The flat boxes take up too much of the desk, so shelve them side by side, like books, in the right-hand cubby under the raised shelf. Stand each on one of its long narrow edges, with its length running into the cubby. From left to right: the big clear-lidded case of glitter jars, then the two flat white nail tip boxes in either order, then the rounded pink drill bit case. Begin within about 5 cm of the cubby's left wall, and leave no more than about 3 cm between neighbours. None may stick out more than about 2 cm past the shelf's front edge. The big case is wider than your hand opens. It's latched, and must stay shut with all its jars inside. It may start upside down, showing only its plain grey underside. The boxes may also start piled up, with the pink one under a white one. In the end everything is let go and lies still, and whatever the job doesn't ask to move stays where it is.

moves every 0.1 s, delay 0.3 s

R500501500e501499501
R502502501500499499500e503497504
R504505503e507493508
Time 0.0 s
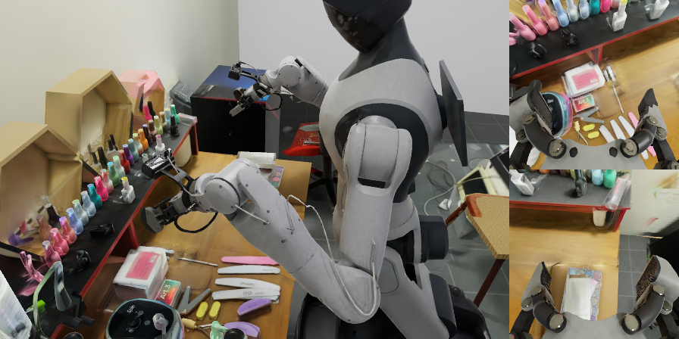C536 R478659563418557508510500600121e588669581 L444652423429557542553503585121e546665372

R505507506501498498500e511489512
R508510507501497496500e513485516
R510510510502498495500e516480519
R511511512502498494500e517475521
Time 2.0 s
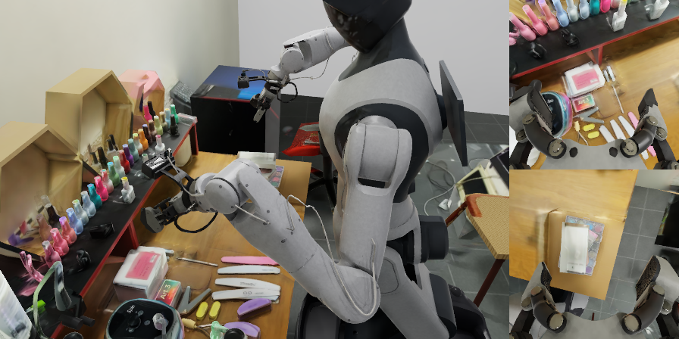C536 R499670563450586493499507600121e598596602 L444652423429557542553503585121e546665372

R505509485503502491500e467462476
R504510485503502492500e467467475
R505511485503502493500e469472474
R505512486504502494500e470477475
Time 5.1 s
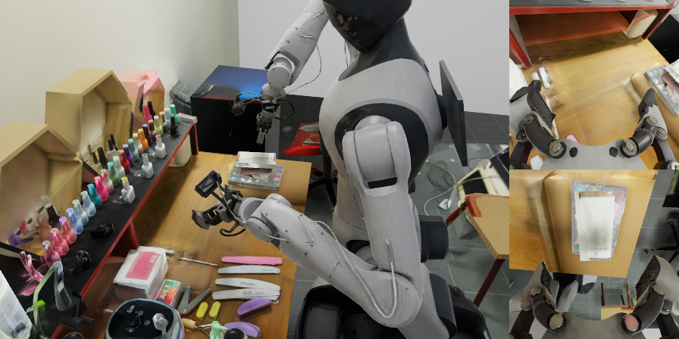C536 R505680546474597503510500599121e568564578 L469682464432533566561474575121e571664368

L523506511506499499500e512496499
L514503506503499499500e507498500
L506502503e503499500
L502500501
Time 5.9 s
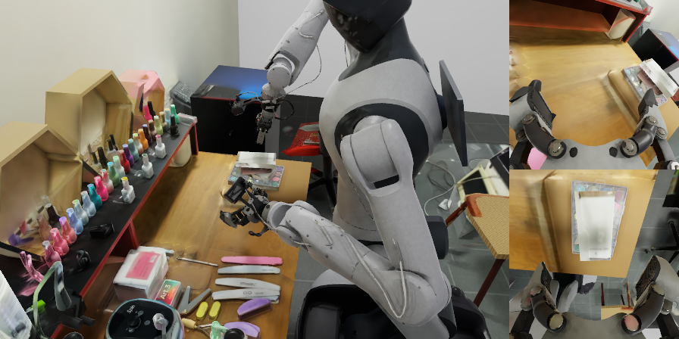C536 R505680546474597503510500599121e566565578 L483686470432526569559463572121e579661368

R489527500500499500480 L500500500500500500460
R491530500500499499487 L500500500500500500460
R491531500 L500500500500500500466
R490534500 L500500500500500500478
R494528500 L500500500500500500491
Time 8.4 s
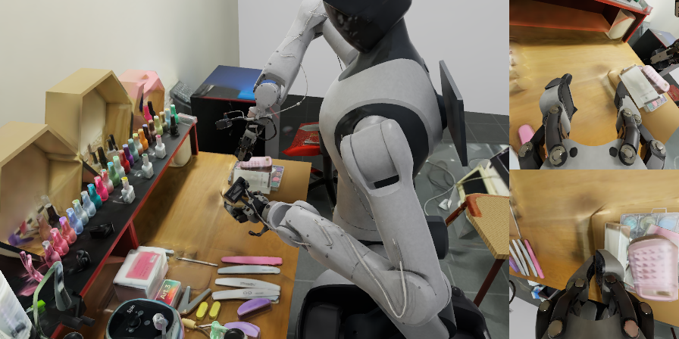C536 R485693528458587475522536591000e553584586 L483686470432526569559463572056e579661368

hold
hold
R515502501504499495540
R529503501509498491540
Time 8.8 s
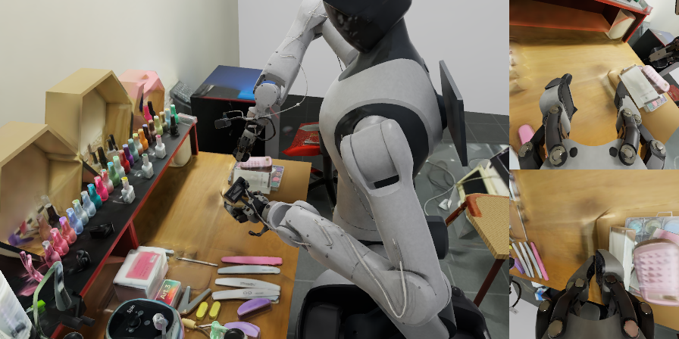C536 R485693527457586474522538590000e553584585 L483686470432526569559463572056e579661368

R535502498511497490540
R535502498511496491525
R521501498506497495512
R518501498506498495500
R521501500508498494500
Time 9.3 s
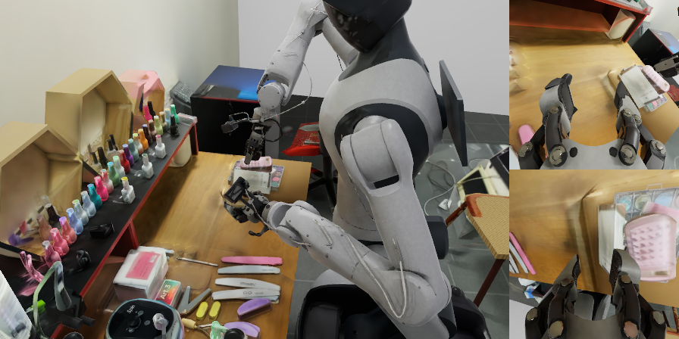C536 R498695528470594486524522595050e552580582 L483686470432526569559463572056e579661368

R521501498507497494500
R512500499504498497500
R510500499503498497500
R511501500503499497500
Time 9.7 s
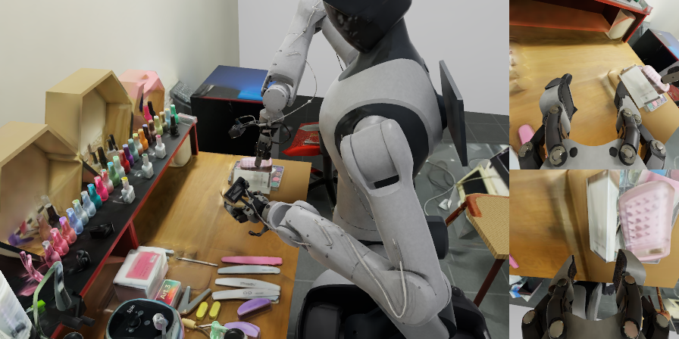C536 R506696527478597494524511596053e550578578 L483686470432526569559463572056e579661368

R511501499503499497500
R509500499503499497500e496489485
R508500499503499498500e496488483
R507500502504498499500
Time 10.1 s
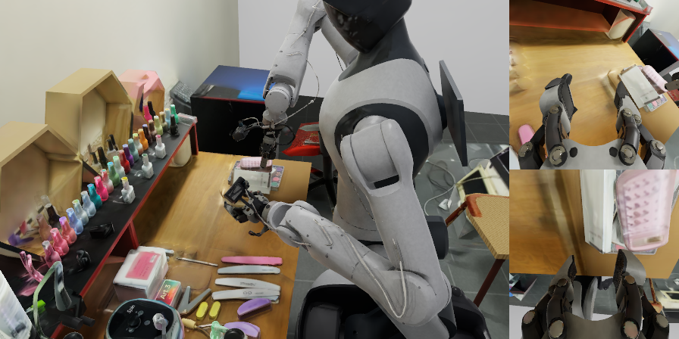C536 R510696527482598498523506597053e549576575 L483686470432526569559463572056e579661368

R507501501503499498500
R507501501502499498500
R505500500
R504500500e499493491
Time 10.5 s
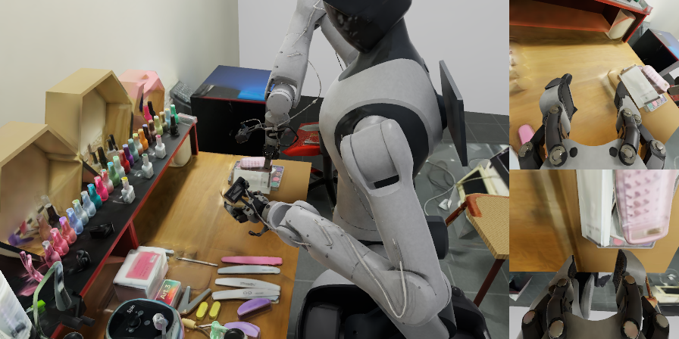C536 R513696527485599502522502597053e548573571 L483686470432526569559463572056e579661368

Re499494491
hold
hold
hold
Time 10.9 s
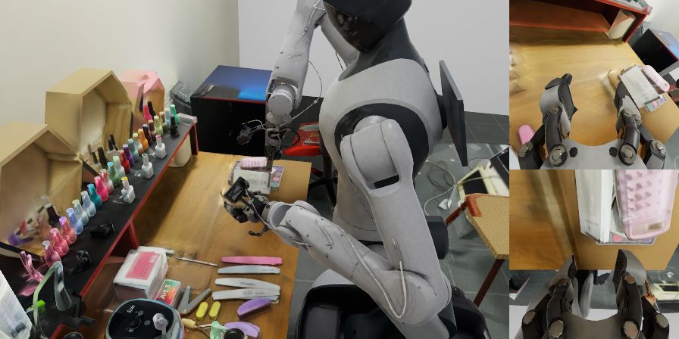C536 R514696527486599502522501598053e547572570 L483686470432526569559463572056e579661368

R498515501501500499500
R496529502502500499500
R498530502
R500523501
R498519501
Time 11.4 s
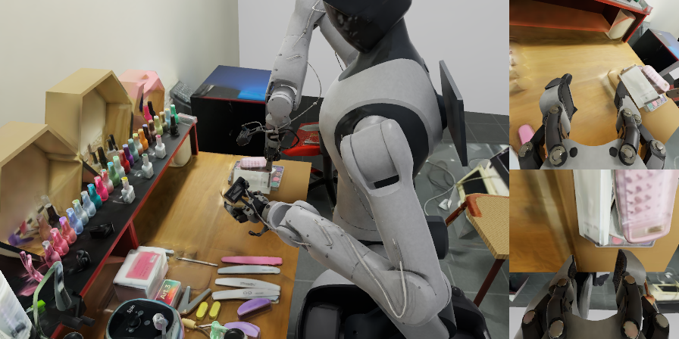C536 R513702528486599503522500598053e544574568 L483686470432526569559463572056e579661368

R497518500
R497517500
R493509497
R489501494
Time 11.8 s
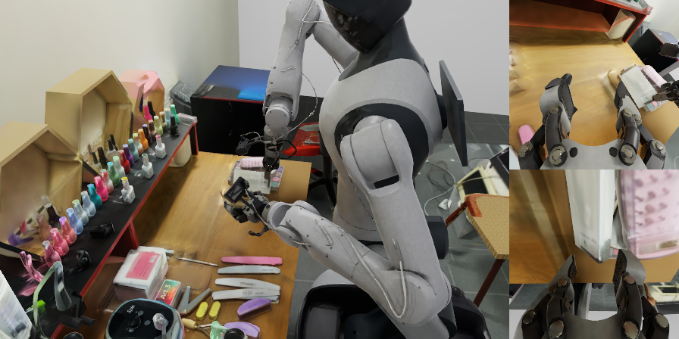C536 R512710528486599504522499598053e538580566 L483686470432526569559463572056e579661368

R485497492
R484497492
R481497493
R478498494
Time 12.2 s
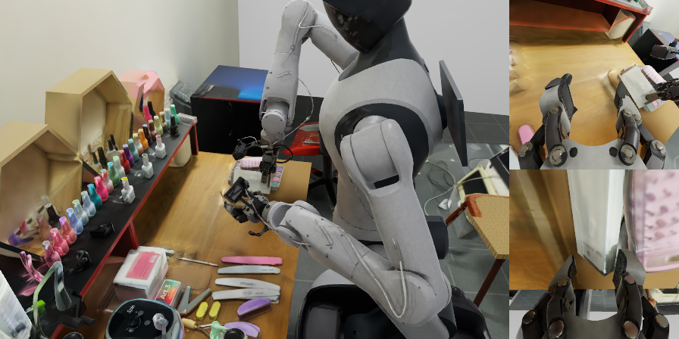C536 R508711526487599504521499598053e536583564 L483686470432526569559463572056e579661368

R476499496
R477500498
R477503500 L501501501496500504500
R478506502 L503502502491500507500
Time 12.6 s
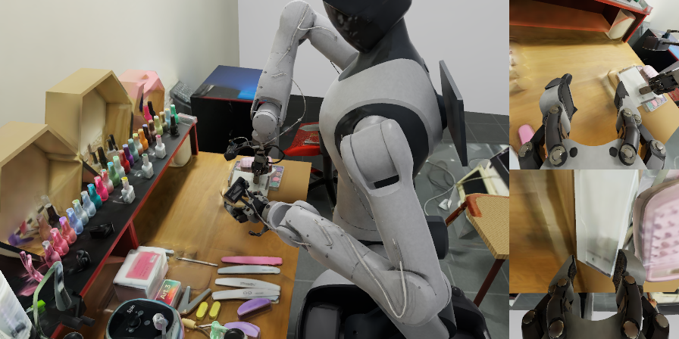C536 R501710524487599504522499598053e534584561 L483686470432526569559463572056e579661368

R487505502500500500460 L505502504490500508500
R496502501500500500460 L505501504490501508500
R497487495499501501460 L504502504491501507500
R494472491499502501478 L503501503492500506500
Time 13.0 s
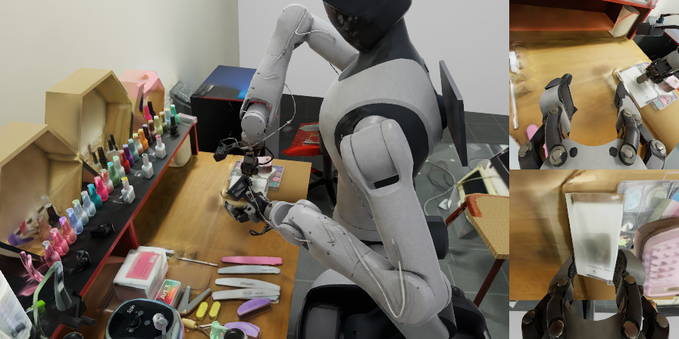C536 R493712525487599504522499598041e532585559 L484687470429527565561476576056e579661367

R492468490499502501493 L503501503493500505500
R485477483496506503500 L503501503494501505500
R480485476494509504500 L503501503493501506500
R479489475494509503500 L503502502493500505500
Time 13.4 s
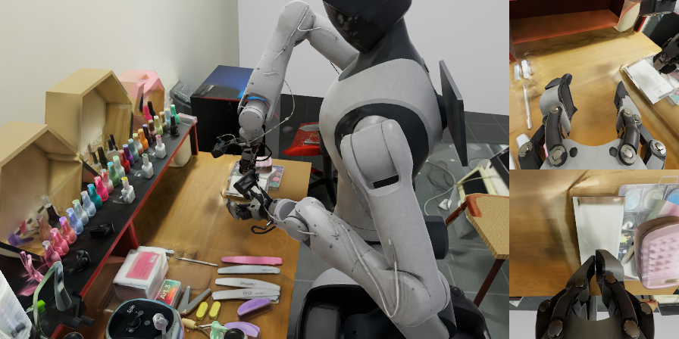C536 R491704522486599503524500597000e533582559 L485688471427528562562492578056e578662367

R479492474494509503500 L503502503493500505500
R477493472493510503500e493503487 L502502503493500506500
R480494475494509503500e494502486 L502501503494501505500
R479493476495509504500 L503503502493501505500
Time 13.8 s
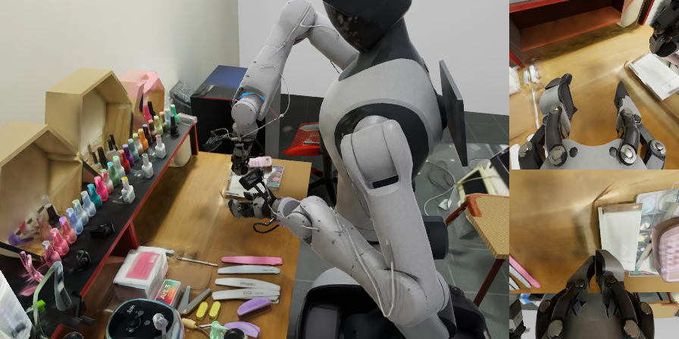C536 R483699513482598497537510593000e533582557 L486688472424528559563505578056e577662367

R480494474494509503500 L502502501493500506500
R482494476494508503500 L503503502494500504500
R489497485496505502500 L502502501496500502500
R491498487497504501500 L501501501497500502500
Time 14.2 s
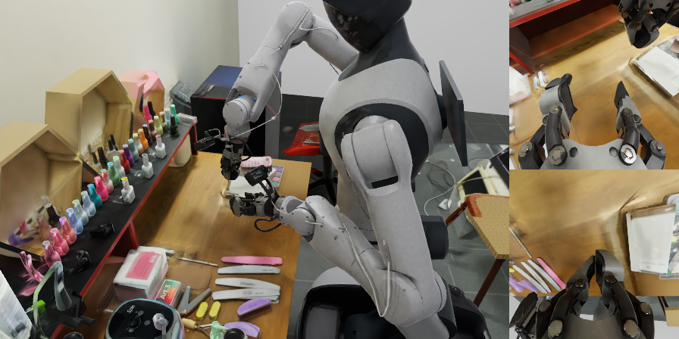C536 R475696502477597491549519585000e531584553 L487689473422527557562518576056e576663368

R490497487497504501500e497501490 L501501501497500503500
R490497487497504502500e498500490 L501502502497500503500
R491497491498503502500 L501502501497500502500
R493498493499503501500
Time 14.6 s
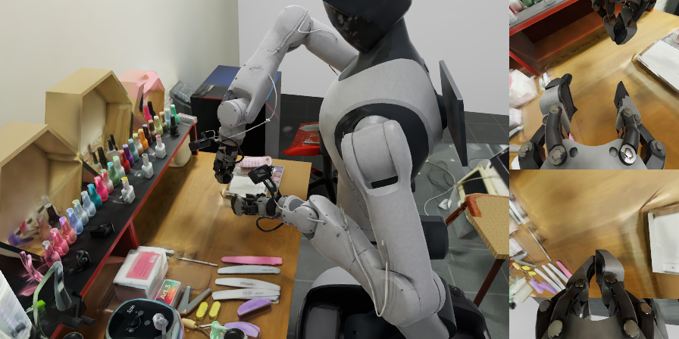C536 R471695496474596488555525580000e529585551 L488689473421526556561525575056e575663368

R494498494499503501500 L500501501499500501500
R496499494 L500501501498500501500
R496499494498501500500
R496499494498502500500 L500500500499500501500
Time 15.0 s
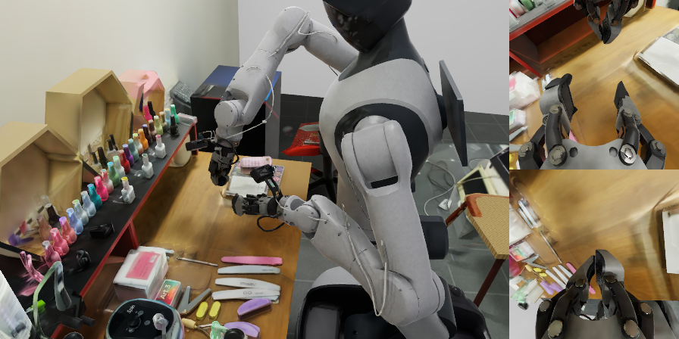C536 R468694493471595487558528577000e528586549 L488689474421526555561528574056e575663369

R495499495498502501500
R497499496 L500501500499500501500
R499500498 L500501500
hold
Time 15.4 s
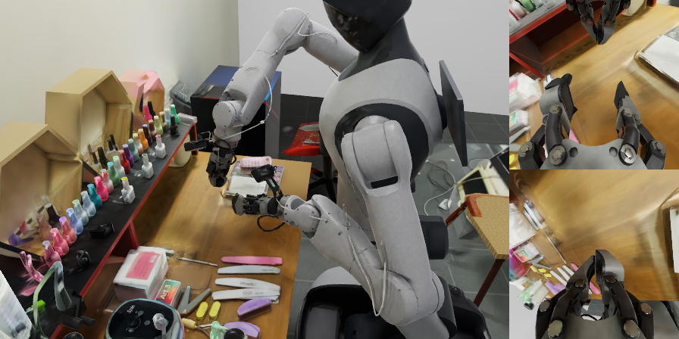C536 R466693492470594486559530575000e528586548 L488690474420526554560530574056e575664369

hold
hold
hold
hold
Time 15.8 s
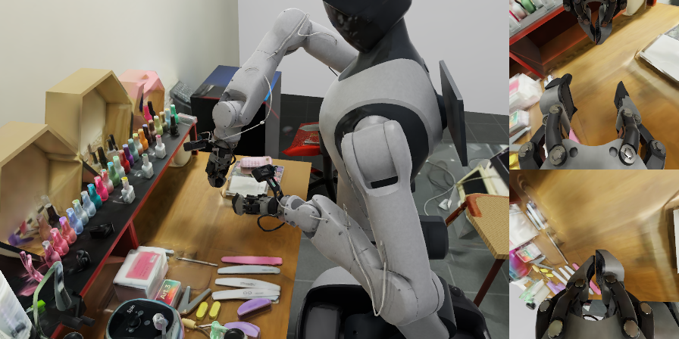C536 R466693491470594486559530575000e528586548 L488690474420526554560531573056e575664369

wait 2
R510501511504496498540
R520503522509491497540
R516502519507494498540
R516501520506494497540
R521502526509491496540
R515501521507494498540e507486497
R516501519506493498527e507485495
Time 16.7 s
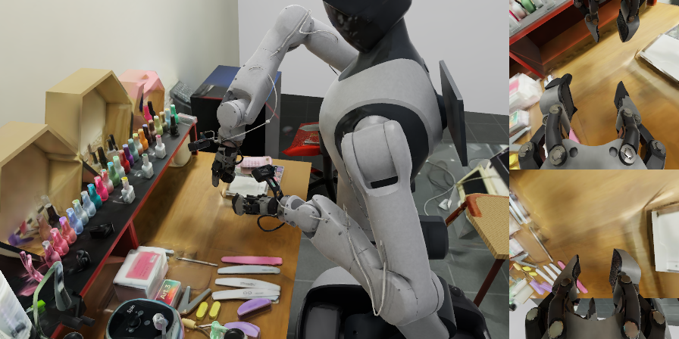C536 R473694498475597492551520583056e530583548 L488690474420526554560531573056e575664369

R521502525509490497513
R516502520507493497500
R515501518506494498500
R516502520507493498500
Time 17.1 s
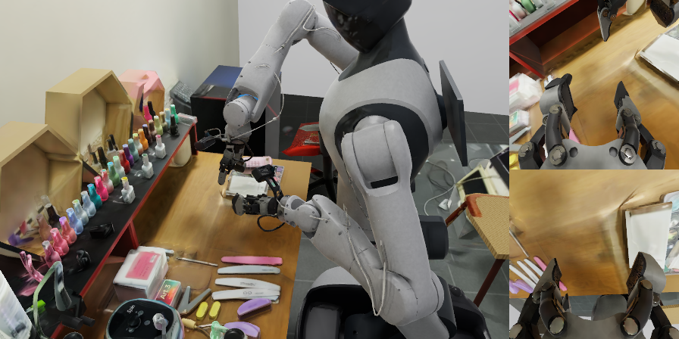C536 R481695507480598500541509591098e532579548 L488690474420526554560531573056e575664369

R518502520507494497500e506488492
R510500512504497498500e505490491
R507500511504496499500
R508501511504496499500
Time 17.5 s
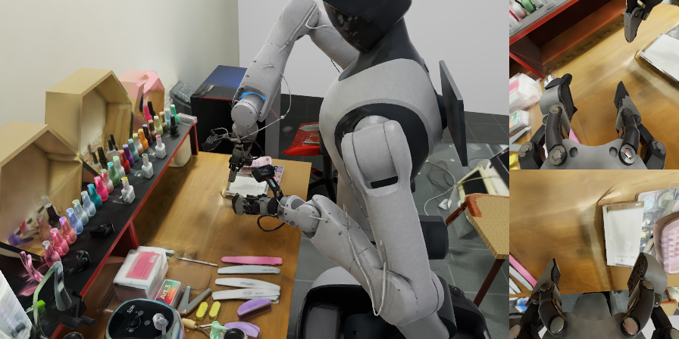C536 R487696513483598506533500594098e534575548 L488690474420526554560531573056e575664369

R509501511504497499500
R508500509503497499500
R506500508503497499500
R505500507502498499500
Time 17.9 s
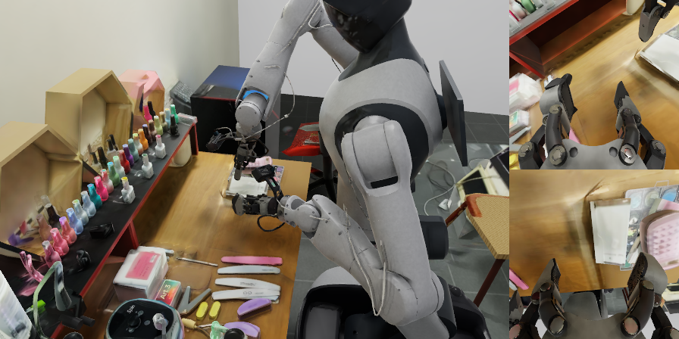C536 R490697517484598510529495596098e535573546 L488690474420526554560531573056e575664369

R505501506502498499500
R506501506502498499500e503495493
R505500506502498499500e503495492
R503499505
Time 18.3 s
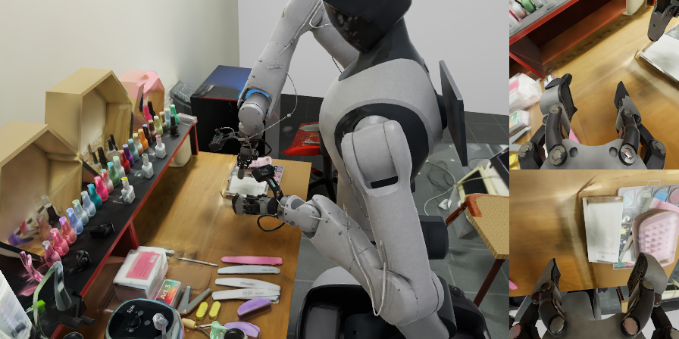C536 R492697519485598512525492596098e536572545 L488690474420526554560531573056e575664369

R501500503
R501500502
R501500502
hold
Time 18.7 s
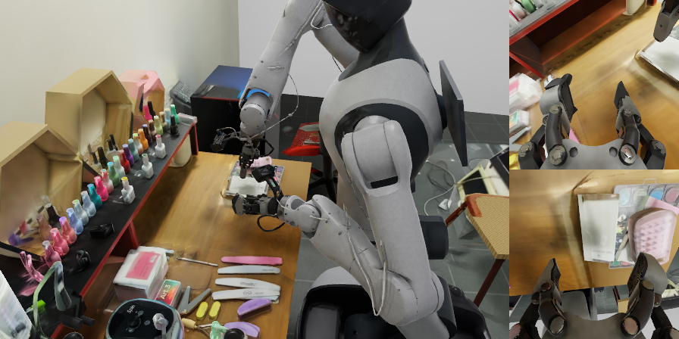C536 R493697520485598514524490597098e536571543 L488690474420526554560531573056e575664369

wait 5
R498514502504500498491
R496529504508499497491
R496533502508499496494
R497533503507499496500
R496534504508499497500
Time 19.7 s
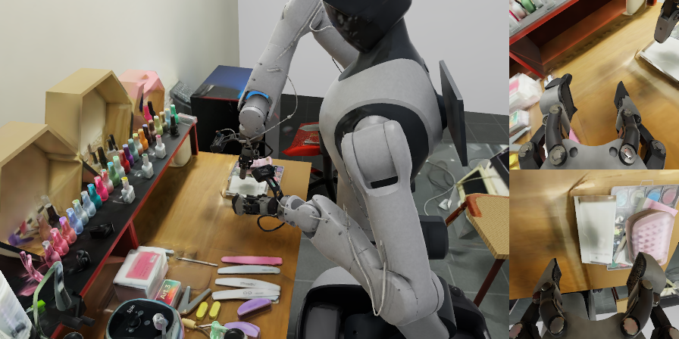C536 R492702522487597519523484596091e534575540 L488690474420526554560531573056e575664369

R500530506507499497500
R502525505506499498500
R501520505503500499500
R502518503e493517505
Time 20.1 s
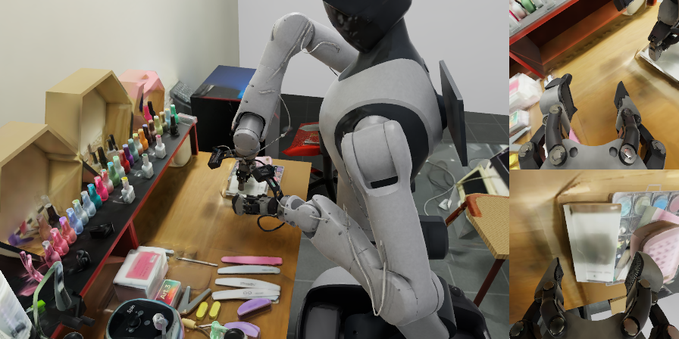C536 R491714524492595529521473594090e527585534 L488690474420526554560531573056e575664369

R500510503500500500460e496511507 L500499500502500498500
R501504500500501500460 L499499499505500496500
R497487493499501501460 L498497499505500497500
R495473488497501501460 L498498499504500497500
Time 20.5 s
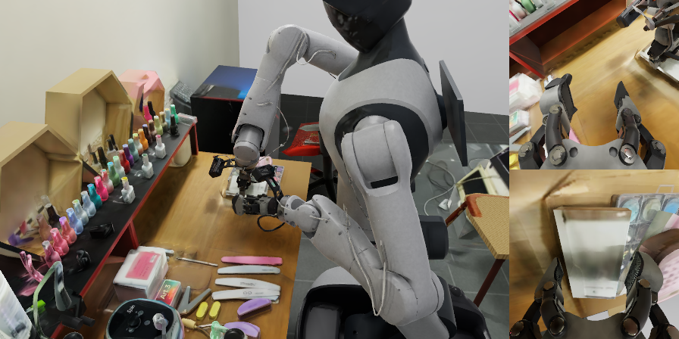C536 R492721526492595532520470593078e525590533 L488690474421527554561530574056e575664369

R493467487496501502460 L499498499504500497500
R490474486491503505490 L499497498505500497500
R488481484486504507490 L499498499505500496500
R487487485484505508490 L498498498505500496500
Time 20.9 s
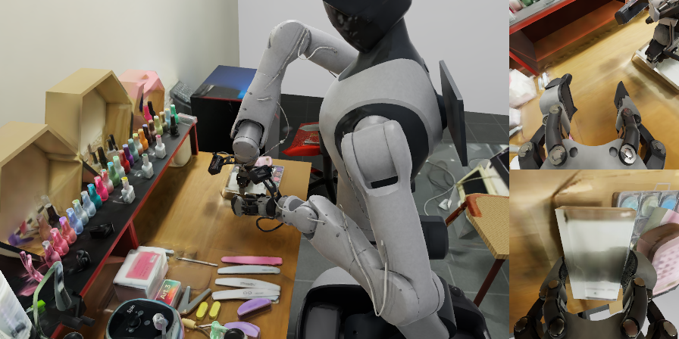C536 R490713523492595529521473594078e526587536 L487690473422527556562522576056e575663368

R487490486483505508490 L498497499506500496500
R489492486483505507490 L498497498506500496500
R489492487483506507490 L498497498506500496500
R488492486483505508490 L498497498506500496500
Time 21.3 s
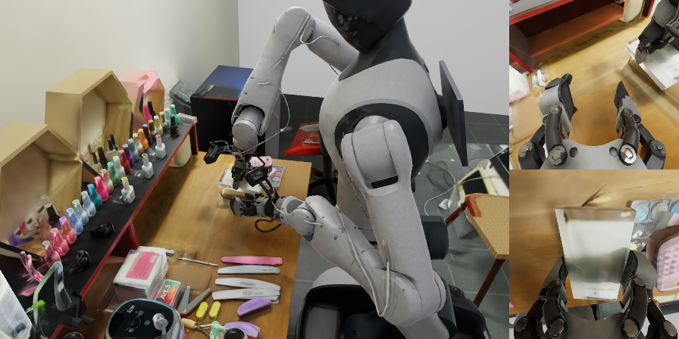C536 R485707515481598508528497596078e530582544 L487689473423528558563512577056e576663368

R489492486483505507490 L499497498506500495500
R490494486484505507490 L498497498505500495500
R489494487484505507490 L498497499505500496500
R490494487483505507490 L498497499506500496500
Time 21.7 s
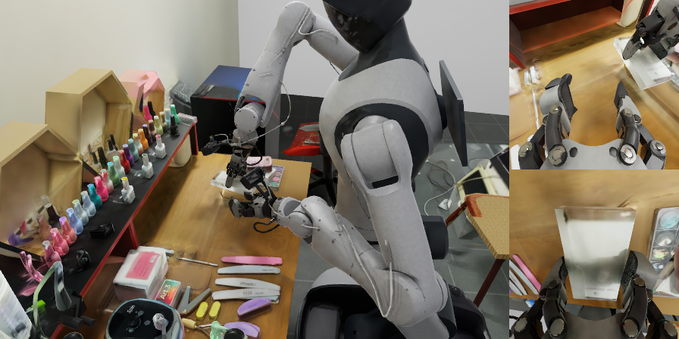C536 R480704509470594486533524591078e532582555 L486689472425528560563500578056e576662368

R489493487483505507490 L498498498506500496500
R490494487483505506490 L498498498506500496500
R489494487484505507490 L498498498506500496500
R489495487484505507490 L498498497506500496500
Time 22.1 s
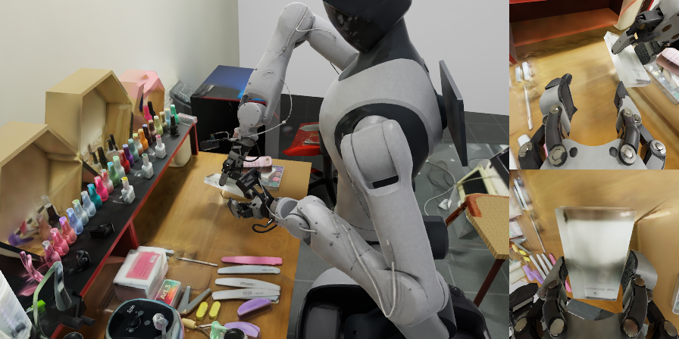C536 R474700503458585467534548581078e534586564 L485687472427528563563490577056e577662367

R490495486483505506490 L498499497505500496500
R489495487483505506490 L498499498505500495500
R488495488484505507490 L498499498506500495500
R493498494491504504490 L498499498503499498500
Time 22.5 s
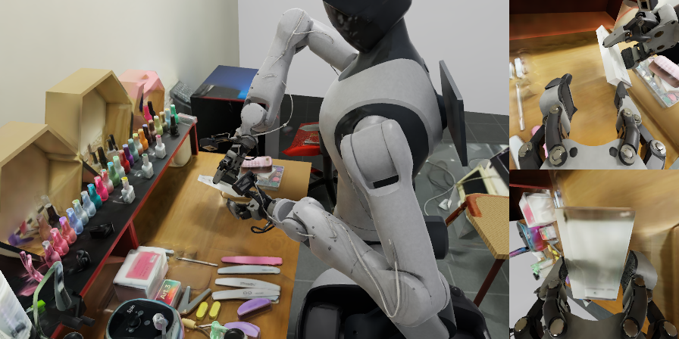C536 R470697497447569451532570564078e534593570 L485687471429527565562480576056e578661367

R494499495492503503490 L498500498502499498500
R491495492489503505490 L499499499504500497500
R492498493490504504490 L499499499504500497500
R496500497495502502490 L499500498
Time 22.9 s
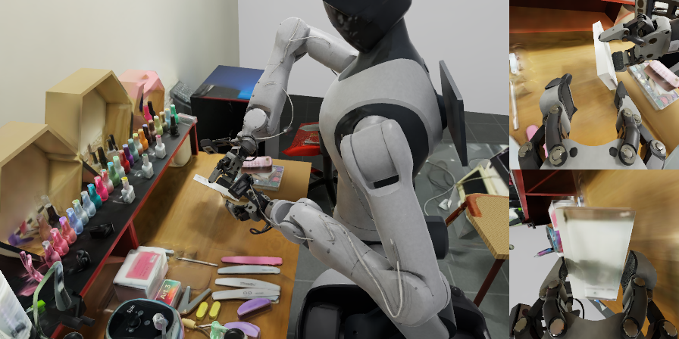C536 R466695493439555443528582549078e534601573 L484687471430527566560472575056e578661367

R496499497496501502490 L499499499502500499500
R494497497494502502490e496503494
R495498496494503502490e495503493 L499500499502500499500
R496500496496501502490 L500500499
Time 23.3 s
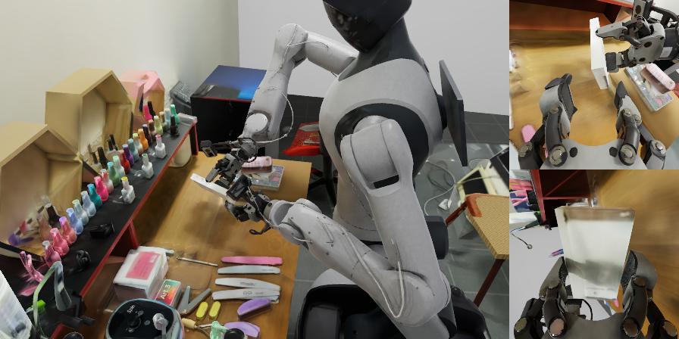C536 R464694490435546440526588540078e533605574 L484686471431526568560467573056e579661368

R496499495495501502490 L499499498502500498500
R495499496495502503490 L499499499502500498500
R497500497497501502490e495500492
R499501499e496496492
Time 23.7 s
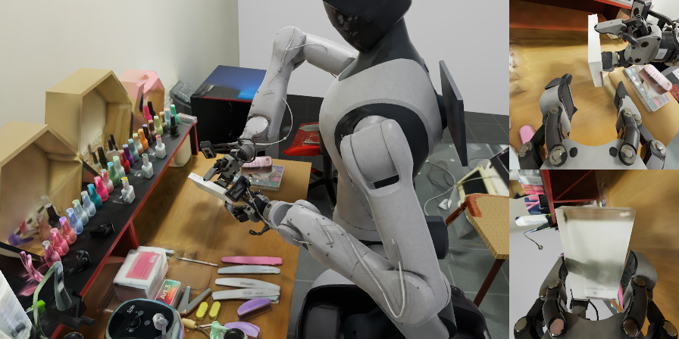C536 R462692489432539438524592532078e532607572 L483686471432526568559464572056e579661368

hold
R498499500
hold
hold
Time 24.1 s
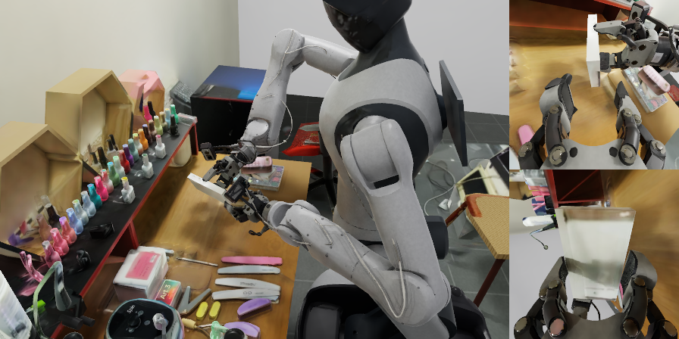C536 R462693488431536437522593529078e531607571 L483686471432526568559464572056e579661368

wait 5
L491504509501500499500
L481507519503500499500
L476507524503500499500
L476508525503500499500
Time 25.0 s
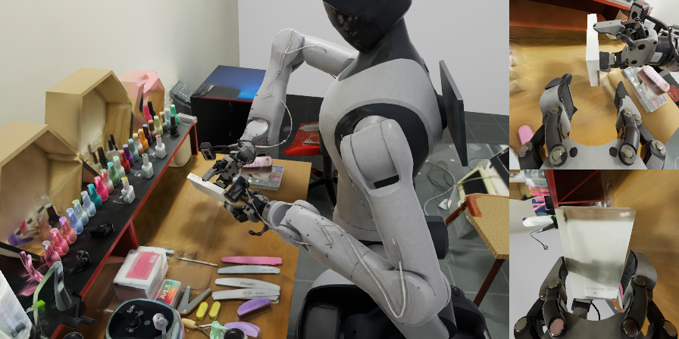C536 R461692488431536437522593529078e531607571 L482687471432526569558463572056e577664370

Re497494494 L486503515502499500460
Re497494494 L496500505501500500460
L500500501500500500460
L499500501500500500477
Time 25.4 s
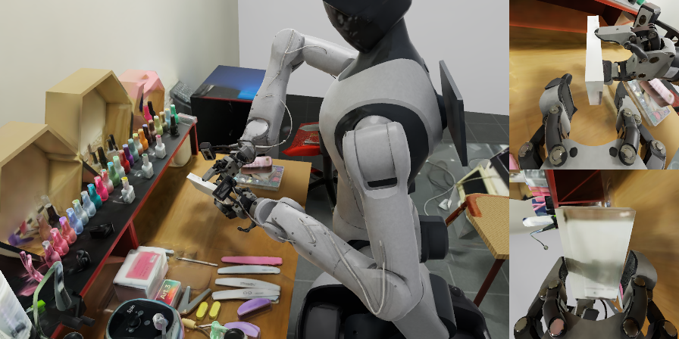C536 R461692488431536437523593528078e531607570 L474690480432524569557459571043e572670377

L500500501500500500480
L500500501500500500480
L500499501500500500480
R501501500500500500524
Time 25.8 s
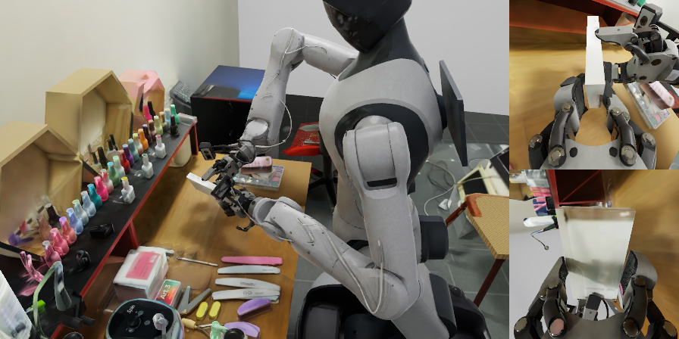C536 R461692488431536437522593529078e530606569 L474690480432524569557459571021e571671378

R501501500500500500524
R501500500500500500520
hold
hold
hold
